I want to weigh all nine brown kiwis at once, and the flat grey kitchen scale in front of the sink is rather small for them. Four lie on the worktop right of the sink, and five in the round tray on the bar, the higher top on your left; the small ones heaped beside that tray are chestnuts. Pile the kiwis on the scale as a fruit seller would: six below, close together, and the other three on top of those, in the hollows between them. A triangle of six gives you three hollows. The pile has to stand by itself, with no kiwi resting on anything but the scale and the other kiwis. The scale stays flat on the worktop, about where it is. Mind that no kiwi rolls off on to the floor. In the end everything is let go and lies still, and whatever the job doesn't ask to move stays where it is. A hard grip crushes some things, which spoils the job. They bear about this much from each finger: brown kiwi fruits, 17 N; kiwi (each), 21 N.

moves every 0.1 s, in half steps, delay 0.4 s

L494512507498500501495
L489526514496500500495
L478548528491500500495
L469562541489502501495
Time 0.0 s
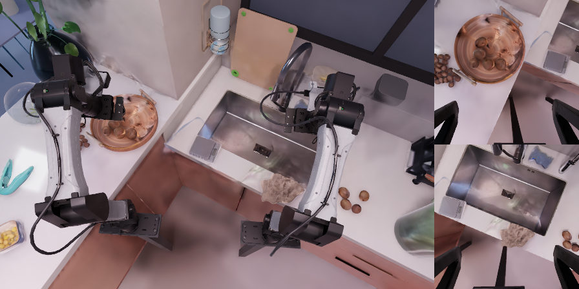C563 R570662353501589545600502492098 L421662364501588547600502494098

L470560543491502500495
L470560545492504502495
L469558548494504501495
L468560549494504501495
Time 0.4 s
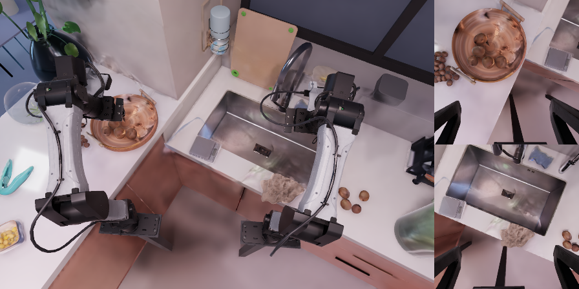C563 R570662353501589545600502492098 L419667365501590543600502495092

L466566549492502502495
L466568549492504502495
L465566548492504502495
L462568547490502502495
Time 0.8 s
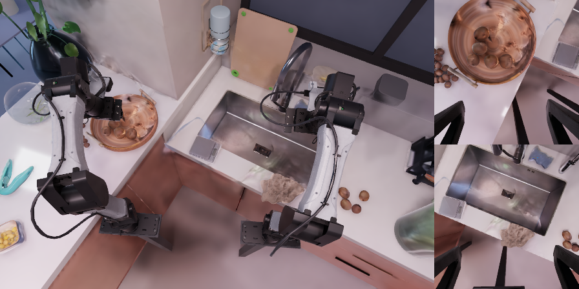C563 R570662353501589545600502492098 L415678371501593536600501494085

L461570545490502502495
L462568542490502502495
L461568543490502502495
L459568544488502503495
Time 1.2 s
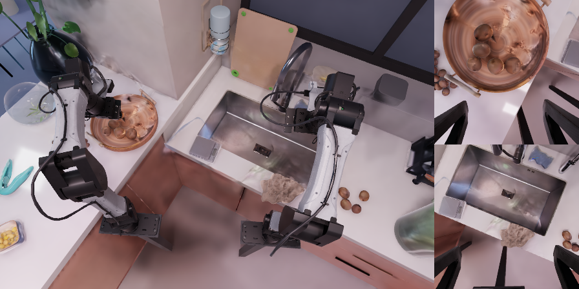C563 R570662353501589545600502492098 L410689378501596530600501493078

L460564546491502504495
L460556546494502505495
L463546539494502505495
L468538535495500504495
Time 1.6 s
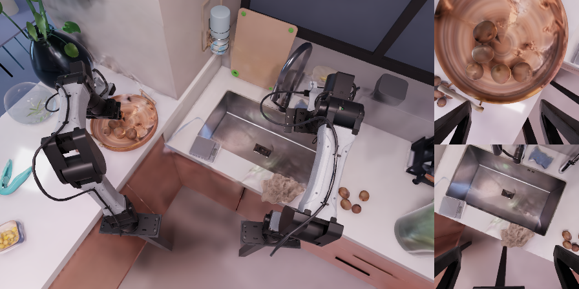C563 R570662353501589545600502492098 L406702383503598522600499493071

L472532529495500504500
L476526520
L479520517497500504500
L480516514
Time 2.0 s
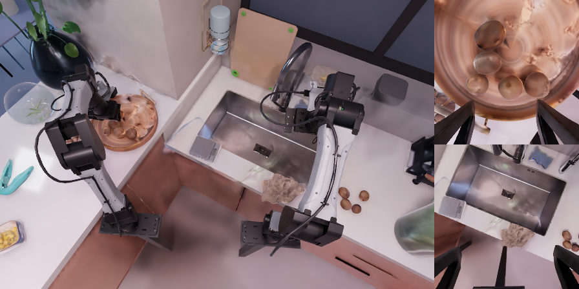C563 R570662353501589545600502492098 L401713389503599515600498492064

L483514515497500504500
L484514512
L484514512
L485514510497500504500
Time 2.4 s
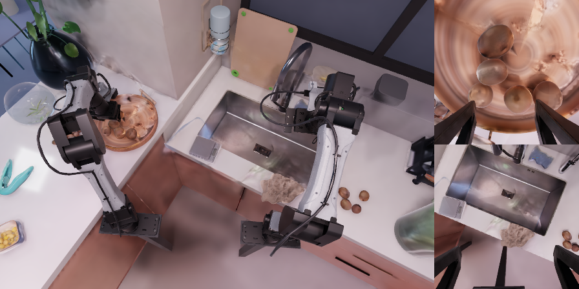C563 R570662353501589545600502492098 L400718391502599513600499492062

L485512510
L486506507
L487502506
L489498505
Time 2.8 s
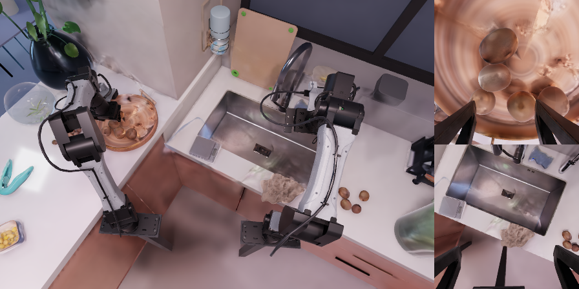C563 R570662353501589545600502492098 L399721393502599512600499492062

L489498505
L489498505
L489498505
L490500502
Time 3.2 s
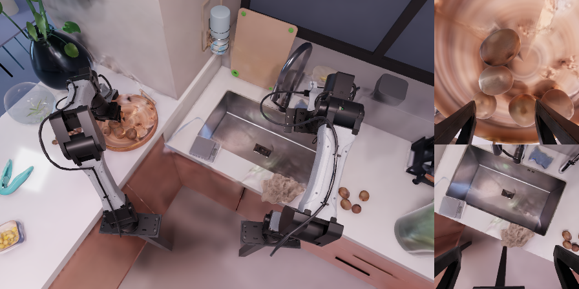C563 R570662353501589545600502492098 L398722393501599511600500492062

L495502498
L498502496
hold
hold
hold
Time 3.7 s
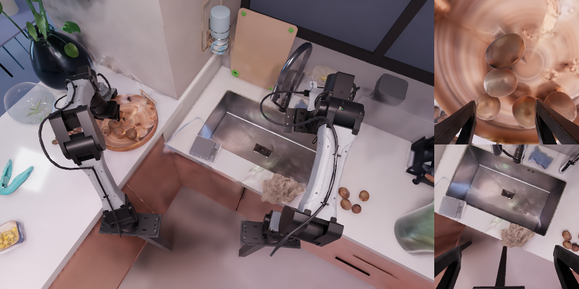C563 R570662353501589545600502492098 L397722394500599512600501492062

hold
L498520501
L493536503
L493540503
L494546501
L498544501
L500540500
L501536502
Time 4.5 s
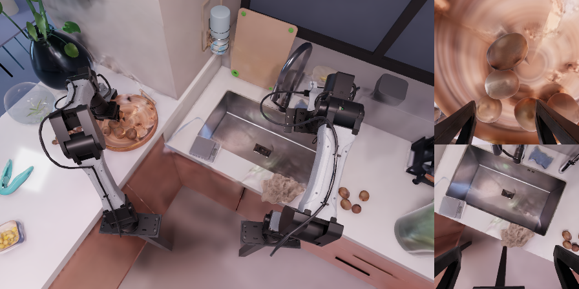C563 R570662353501589545600502492098 L396724395500599511600501492062

L501530502
L500528500
L502528499
L502530499
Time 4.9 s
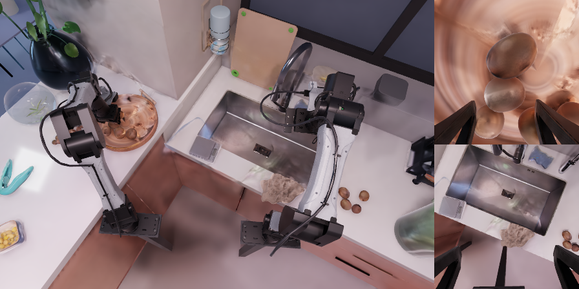C563 R570662353501589545600502492098 L395729395500599510600501492062

L501530497
L503526496
L504520494
L502516495
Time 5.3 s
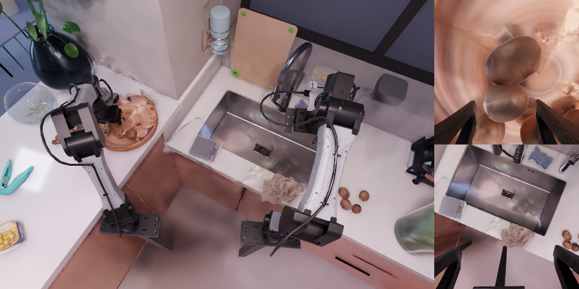C563 R570662353501589545600502492098 L395731396500599511600501492062

L504514494
L504514494
L504514494
L502510495
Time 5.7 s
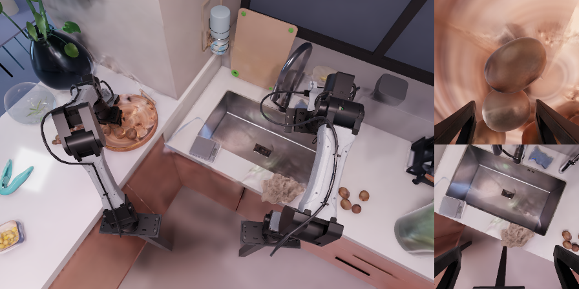C563 R570662353501589545600502492098 L395733396500599511600501492062

L502506499
hold
hold
hold
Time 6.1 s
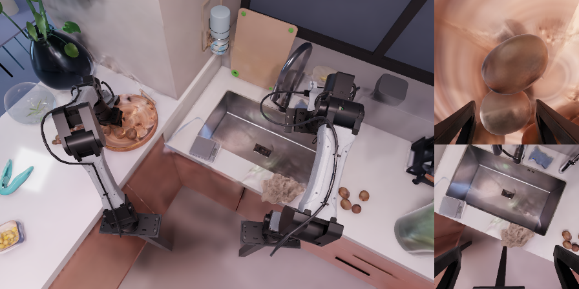C563 R570662353501589545600502492098 L395734395500599511600501492062

hold
L501500497499500498495
L501500497499500498495
L502500499499500498495
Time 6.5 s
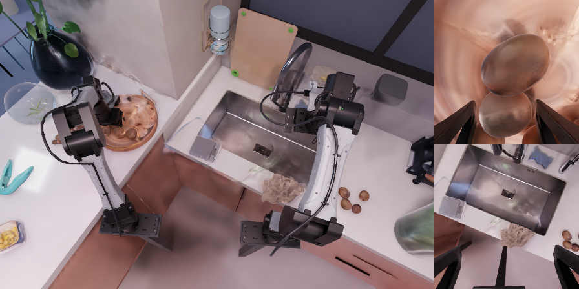C563 R570662353501589545600502492098 L395735395500599511600501492062

L501500497497500499495
L501500497500500500495
L500498500500500500495
L500496500500500500495
L500496500500500500495
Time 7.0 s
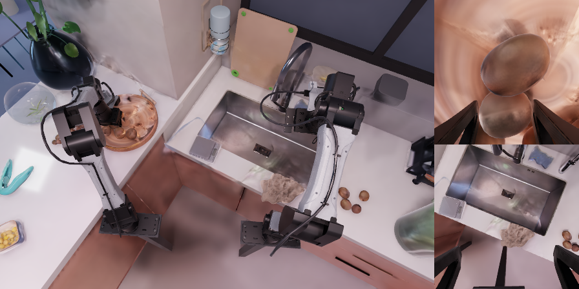C563 R570662353501589545600502492098 L395735395500599511600501492055

L500496500500500500495
L498496501500500500495
L499496503500500500495
L499496503500500500495
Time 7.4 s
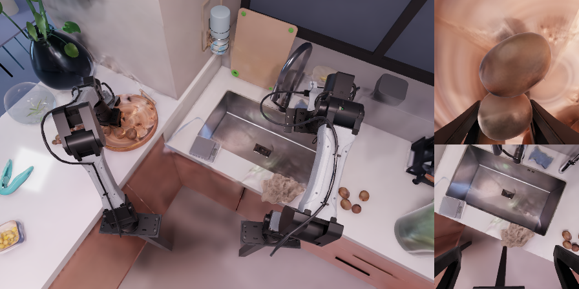C563 R570662353501589545600502492098 L395735395500599511600501492048

R508506498500500500495 L498482505504500500508
R514514496498502501495 L497468508508500503500
R531532492497504499495 L497452508508500503500
R549544490497506499495 L497436508508500503500
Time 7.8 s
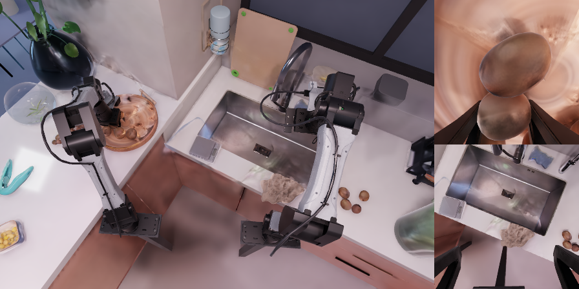C563 R570662353501589545600502492098 L395735395500599510600501492046

R544534495502502499495 L497432508508500503500
R546528498508500498495 L501418511511500504500
R547528500510500498495 L504410509510498502500
R556540496508502498495 L507402506508498503500
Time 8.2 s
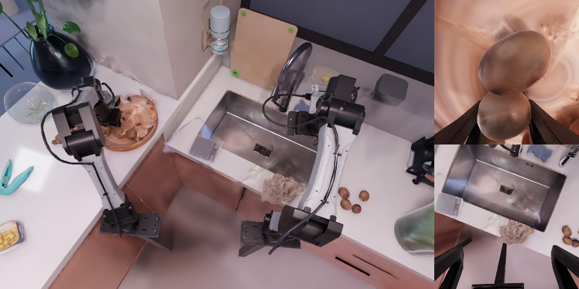C563 R573667351502591540599503489092 L396735395501600510600500492046

R541526503507498497495 L507416506508498503500
R542526504509498496495 L531422501507494501500
R549530505509498496495 L553426495505490502500
R557546499505500497495 L573422496505488502500
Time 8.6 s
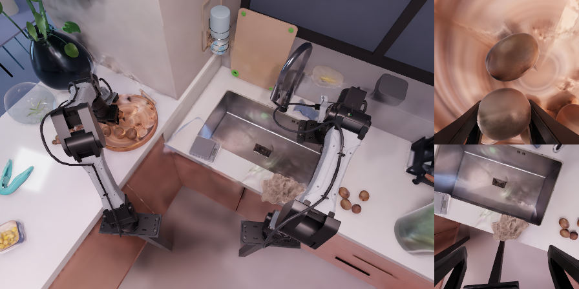C563 R582676348504593536599503483085 L395728395501600510600500492046

R548532504505500497495 L563430501508488503500
R546536509505498497495 L564442500508486503500
R552540506506498499495 L568458499507482501500
R558552501504500500495 L580466495507482501500
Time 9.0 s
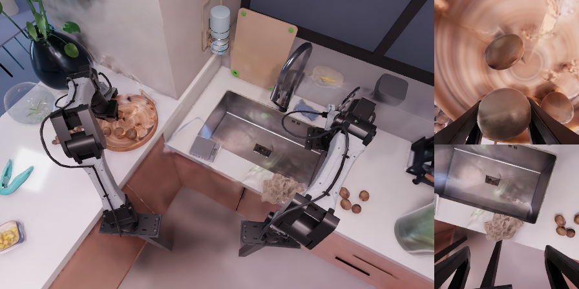C563 R590682345505594535598502480078 L399721395501600509600500493046

R550540503504500498495 L572472493507486501500
R549538505504500498495 L573478490505484502500
R554540506504500498495 L571482491505482502500
R563552501502502499495 L580484491505480502500
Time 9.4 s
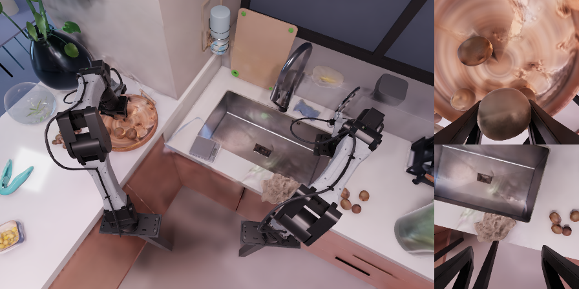C563 R598690343507594533597502476072 L410715395500600510600500497046

R551544500502502499495 L568484494507484501500
R549544501504500498495 L569482496510484502500
R554542501503502496495 L570482498510482502500
R565552498502504499495 L578484496510480502500
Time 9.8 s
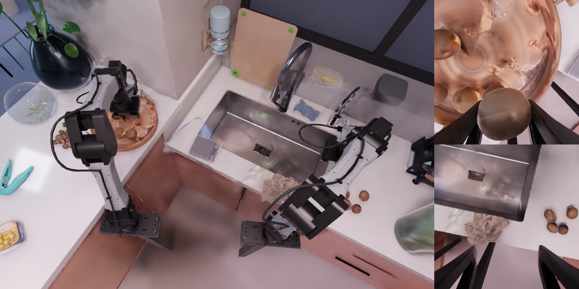C563 R606697341507595531596501473065 L423715393500600508600500501046

R553544499502502499495 L566482500510484502500
R553546499501502497500 L568486499510482502500
R555544498501502497500 L568486499510480502500
R564554494501504497500 L577488499509480500500
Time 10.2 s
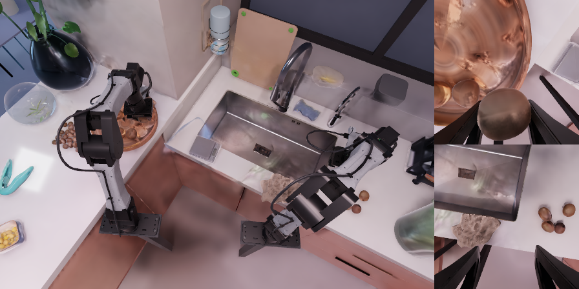C563 R615705339508596529595501470058 L435716391500600507600500506046

R555546494 L566490500509484500500
R558542497500502496500 L567496501509482500500
R561540498500502496500 L569504505507480501500
R571550495498504496500 L580510506507480501500
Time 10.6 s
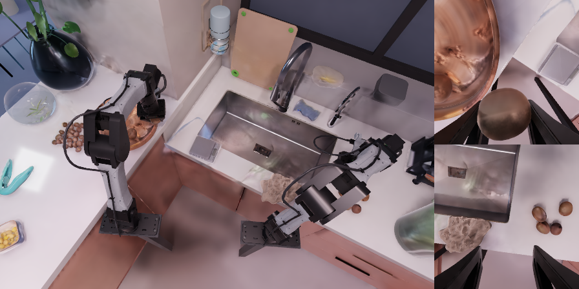C563 R623714338508596526594502466054 L447716390499600507599501510046

R564536496499504494500 L570510507507484501500
R569534496498504492500 L563522508506482499500
R572532497498504492500 L560532509506480499500
R583544494498506492500 L567546510507478501500
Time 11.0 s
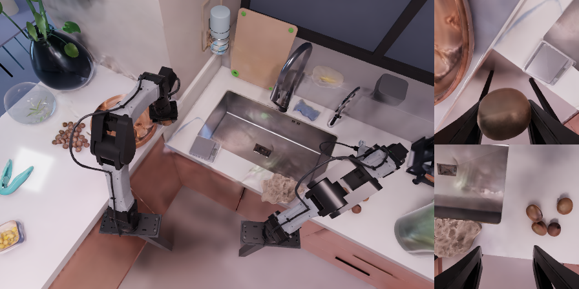C563 R630723335506597524593503463054 L458717388499600507599500515046

R567536492499506494500 L558538510507484501500
R565538492497504495500 L550546512509484500500
R568538494497504495500 L535556514511482499500
R579548494497506495500 L533574513508480498500
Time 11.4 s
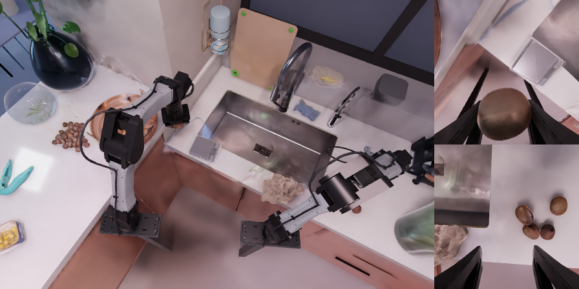C563 R638731334507597522592502460054 L468721387498600506598501521046

R563540492498506496500 L525570506505484502500
R557544489496506497500 L524574504504486500500
R556538491 L520566506506488499500
R561540493498504496500 L519566507506488499500
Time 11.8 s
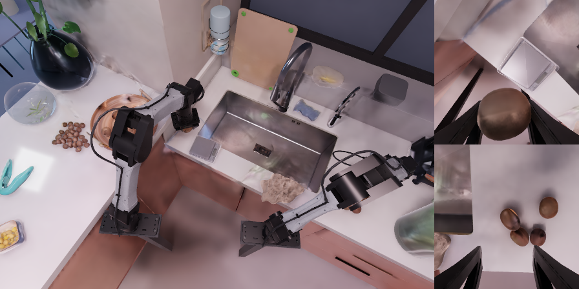C563 R647738332508598519590502456054 L476729387498600508596499526046

R554538492496504497500 L518562505507490501500
R540530492 L515552504505490502500
R533524495496502497500 L512540503505492502500
R528520498 L511532504505492502500
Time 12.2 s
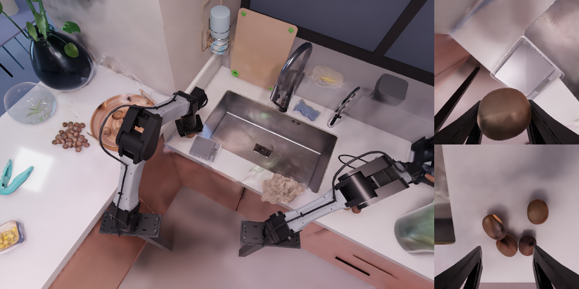C563 R655746330508598517588501453054 L478740387498600507595500532046

R525520497 L508528503505494502500
R522520496499502498500 L506528499504494503500
R522518496 L505528496504496503500
R525518497 L505528496
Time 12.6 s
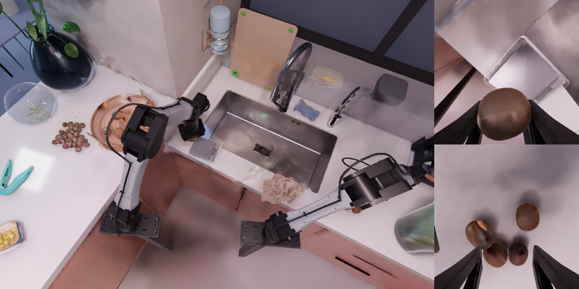C563 R660751329508598515587500451054 L480747387498600507594499535046

R523516498499502498500 L504528494
R519512498 L503522496
R515510499 L503516496
R511506499 L500512496
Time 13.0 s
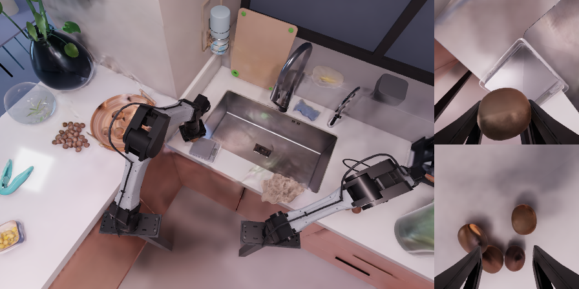C563 R662754328508599515587500451054 L481750388499600508593498536046

R511504499 L502510495
R511504499 L500510496
R511504499 L500510496
R508504498 L500510496
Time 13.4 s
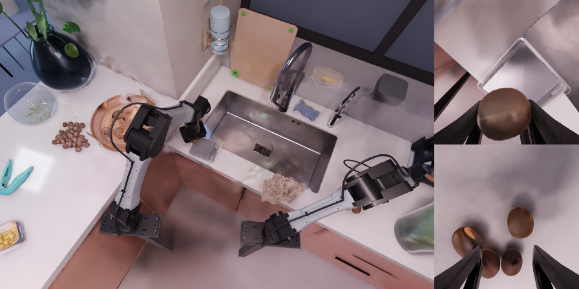C563 R663755328508599514587500450054 L481752388499600508593498536046

R504504498 L498508496
L497504499
hold
hold
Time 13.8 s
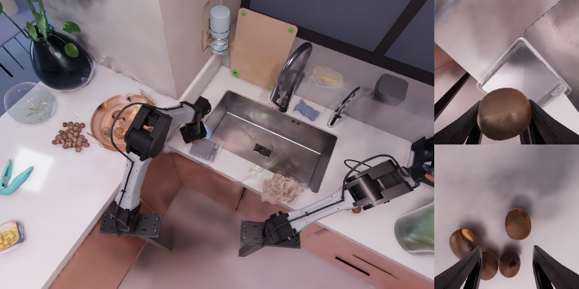C563 R664756328509599514587499450054 L481753387498600509593498537046

hold
hold
R508508498500490500500 L504512505
R518518496500482500500 L510524506
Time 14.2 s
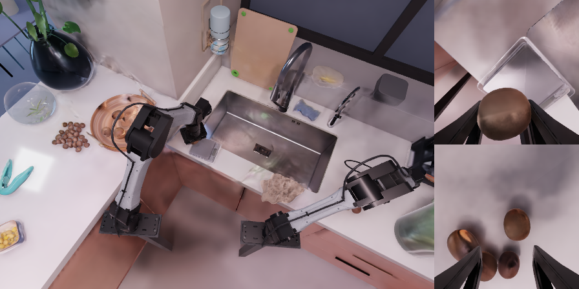C563 R664756328509599514587499450054 L481753387497600509593499537046

R521530497500478500500 L514536511
R512538497499480503500 L518536516
R501542502500484504500 L520528519
R499538507502488504500 L519516522506498495500
R497526508502492504500 L515506522506498495500
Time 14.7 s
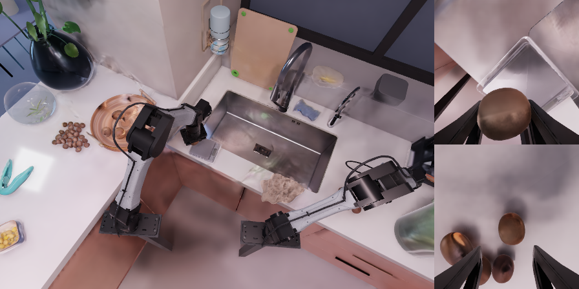C563 R667757328510598514588498453054 L481757386496600508593500537046

R501518511503494501500 L514504520505498497500
R503514512 L513504518
R502514513 L512506516
R499516512 L510504513
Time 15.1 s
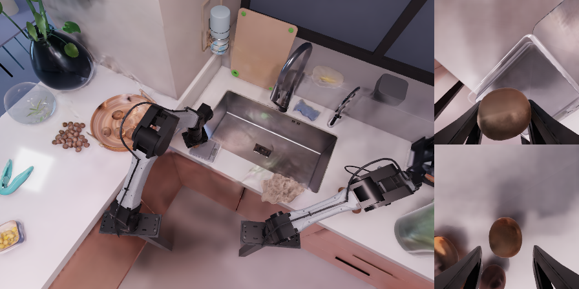C563 R669764327508599513591498459054 L482763387496600507593501538046

R499518512 L510502513
R501518511 L510500513
R501516511 L510498513
R500510509 L510496513
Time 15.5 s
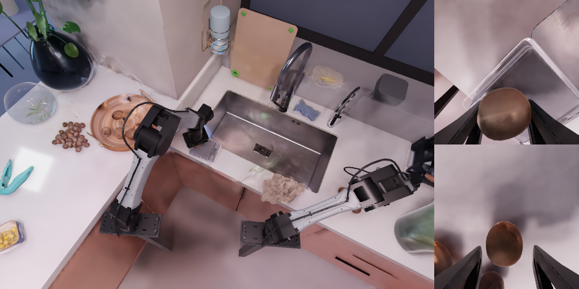C563 R669767327507599513592498460054 L483765388496600508592501538046

R498504510 L509494514
R500500509 L508494512
R498500510 L507494510
R497500508 L504496505
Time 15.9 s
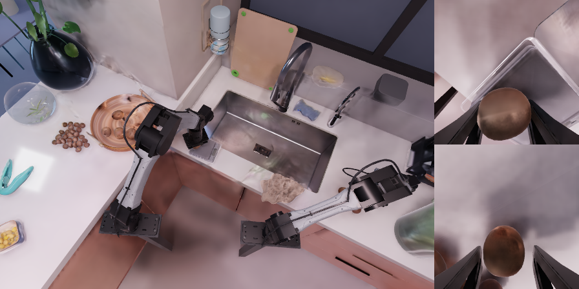C563 R669769327507599513592499460054 L482767387496600507592501538046

R497500508 L504498503
R497500508
R496500506
R496500506
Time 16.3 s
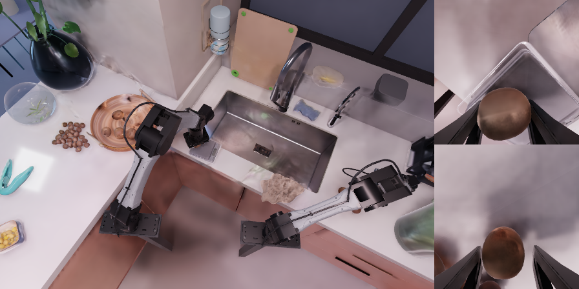C563 R670770327508599513592498460054 L483766389497600509592500538046

R497500504
hold
hold
hold
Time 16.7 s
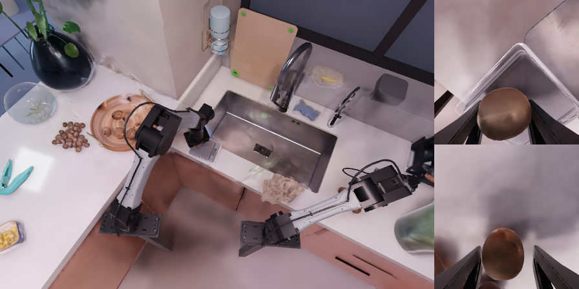C563 R670770328508599514592498461054 L484766389497600509592499538046

hold
R498500501501500502495 L500500500500500500514
R498500501501500502495 L500500500500500500512
R498500501500500500495 L500500500500500500507
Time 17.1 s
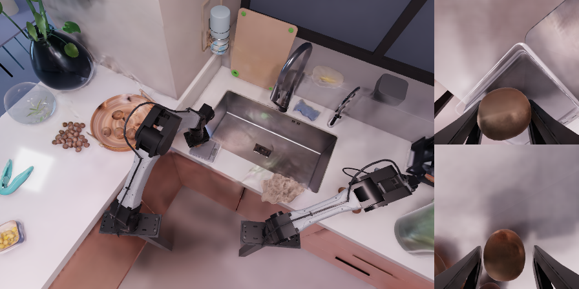C563 R670770328507599515592499461054 L484766389497600509592499538046

R500500500500500500495
R499500498500500500495
R499500498500500500495
R499502498500500500495
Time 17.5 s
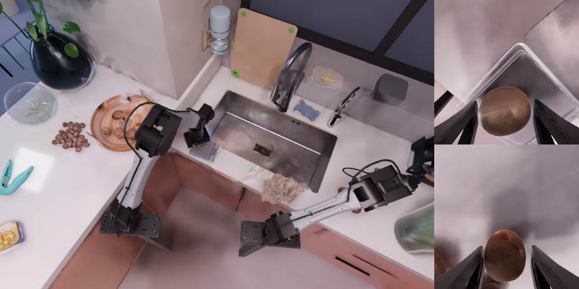C563 R670770328507599515592499461050 L484766389497600509592499538058

R499500498500500500495
R499500498500500500495
R499500498498500501495
R499500498500500500495
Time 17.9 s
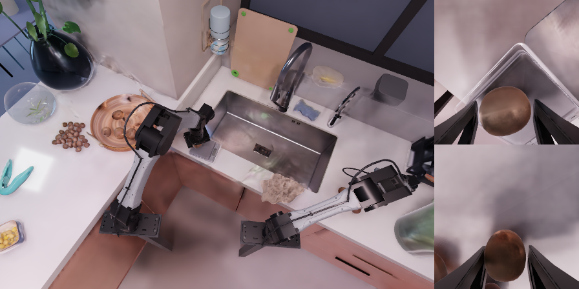C563 R670770328507599515592499461043 L484766389497600509592499538058

R499500498498500501495
R499502498498500501495
R504488500499500498508 L502488504503500496500
R510474502500500496500 L504474509505500496500
